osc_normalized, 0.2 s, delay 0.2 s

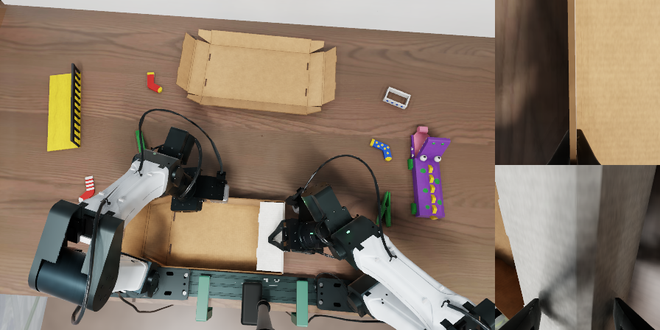R 114 -55 57, -6 61 -79, 1 -79 -61, 46. L 205 139 35, -3 -34 -94, -100 0 3, 3. Camera 10 23 925, 31 1 -95, 6 -100 1

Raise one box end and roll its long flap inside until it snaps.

[0.003, 0.000, -0.020, -0.220, -0.004, -0.003, 0.25, 0.000, 0.000, 0.000, 0.000, 0.000, 0.000, 1.00]
